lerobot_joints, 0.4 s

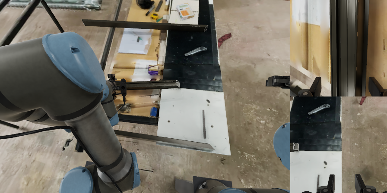R joints -83 -53 -124 -64 89 5, 369 -350 352, 50 2 -86, 1 -100 -1, 34. L joints -67 -115 -146 26 82 102, 505 280 14, 57 8 -82, -81 -11 -57, 73. Camera 75 4 773, 44 10 -89, 12 -99 -5
{"right_j1.pos": -83.5, "right_j2.pos": -53.1, "right_j3.pos": -123.7, "right_j4.pos": -64.2, "right_j5.pos": 88.8, "right_j6.pos": 5.4, "right_grip.pos": 39, "left_j1.pos": -66.7, "left_j2.pos": -114.9, "left_j3.pos": -145.6, "left_j4.pos": 25.8, "left_j5.pos": 82.5, "left_j6.pos": 102.2, "left_grip.pos": 84}

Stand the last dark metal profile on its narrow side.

{"right_j1.pos": -83.5, "right_j2.pos": -53.1, "right_j3.pos": -123.7, "right_j4.pos": -64.2, "right_j5.pos": 88.8, "right_j6.pos": 5.4, "right_grip.pos": 39, "left_j1.pos": -66.7, "left_j2.pos": -115.9, "left_j3.pos": -145.3, "left_j4.pos": 26.5, "left_j5.pos": 82.5, "left_j6.pos": 102.2, "left_grip.pos": 18}
